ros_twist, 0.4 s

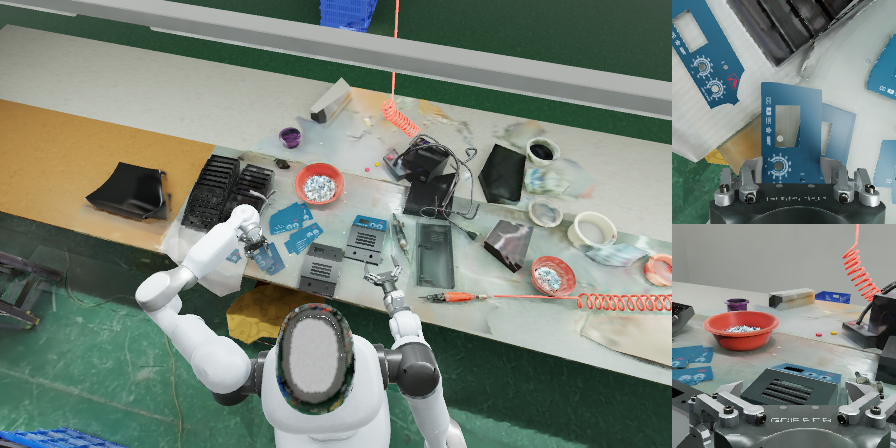R 422 -215 154, 95 16 -27, 17 -98 2, 102. L 503 260 62, 0 3 -100, 56 -83 -2, 60. Camera -82 -32 1408, 47 -2 -88, -6 -100 -1

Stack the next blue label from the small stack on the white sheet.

right_twist: {linear: {x: 0.000, y: 0.000, z: 0.000}, angular: {x: 0.00, y: 0.00, z: 0.00}}
right_gripper: {position: 0.102}
left_twist: {linear: {x: 0.008, y: 0.108, z: 0.005}, angular: {x: 0.01, y: -0.01, z: 0.34}}
left_gripper: {position: 0.055}
